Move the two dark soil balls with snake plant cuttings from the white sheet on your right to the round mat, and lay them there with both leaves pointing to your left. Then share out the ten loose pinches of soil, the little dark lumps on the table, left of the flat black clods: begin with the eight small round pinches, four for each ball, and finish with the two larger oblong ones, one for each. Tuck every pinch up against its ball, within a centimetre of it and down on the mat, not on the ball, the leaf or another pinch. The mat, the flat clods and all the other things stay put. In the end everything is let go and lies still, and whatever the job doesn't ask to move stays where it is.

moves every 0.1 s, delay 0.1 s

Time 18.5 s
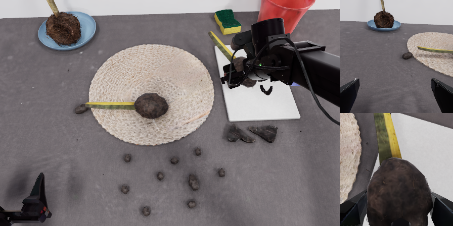C558 R546635367492579561593484533066 L423622294501525597600496500091

R464500497500475502490
R464501497500475503490
R464503495499475503490
R464504494498475503490
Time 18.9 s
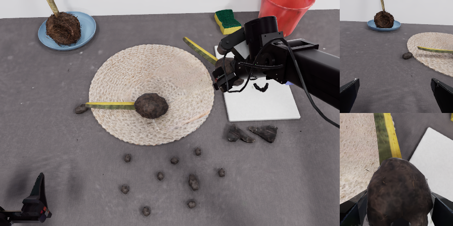C558 R536635366475579557580484558066 L423622294501525597600496500091

R463503494499474503490
R463503494499474503490
R463503493498474503490
R463504491498474503490
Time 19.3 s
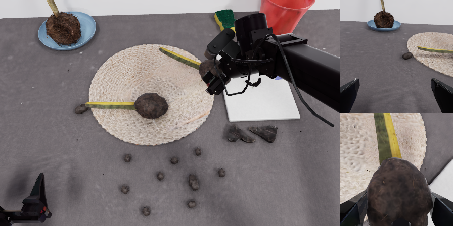C558 R525634365461579547561483578066 L423622294501525597600496500091

R463506490497474503490
R464509490497475504490
R474508490497482504490
R479510490497484504490
